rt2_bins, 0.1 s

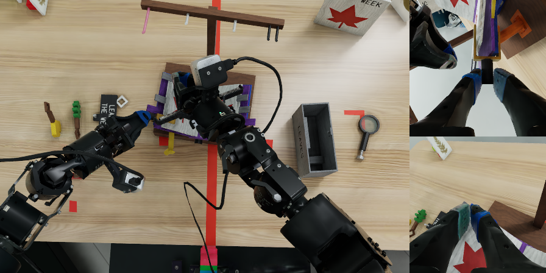R 389 60 150, 73 55 -40, 45 -83 -32, 0. L 319 118 129, 63 -64 -44, -6 52 -85, 12. Camera 132 7 822, 22 0 -98, 1 -100 0

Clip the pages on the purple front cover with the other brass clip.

0 128 128 128 128 128 128 255 128 129 128 128 128 128 182
